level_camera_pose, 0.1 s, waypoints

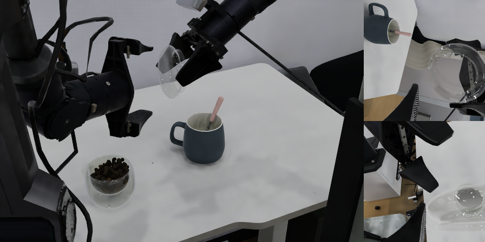R -15 385 778, -72 55 -42, -36 22 91, 91. L -62 376 722, 48 25 84, 2 -96 27, 99. Camera 669, 0 53 85, 100 0 0
R496596444428555458464522591091 L484594430548525584502404527099

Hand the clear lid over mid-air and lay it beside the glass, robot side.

R495596445427553458465523591050 L485593431548523584502403525100
